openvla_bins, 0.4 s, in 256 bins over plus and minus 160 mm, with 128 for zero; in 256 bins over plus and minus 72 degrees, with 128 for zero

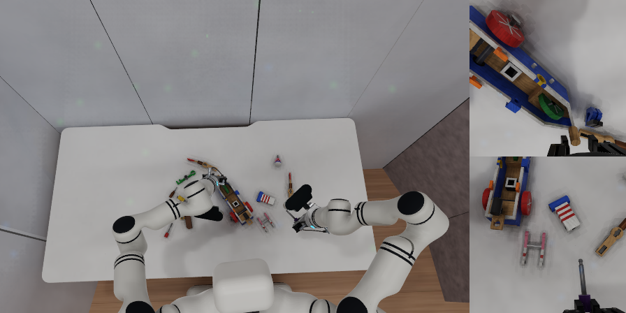R 221 226 1250, -14 23 96, 73 -63 26, 12. L -65 75 1336, 14 -11 98, -98 -15 12, 30. Camera 1350, 0 -34 -94

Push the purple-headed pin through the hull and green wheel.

128 128 128 128 128 128 0 129 127 138 128 128 128 119
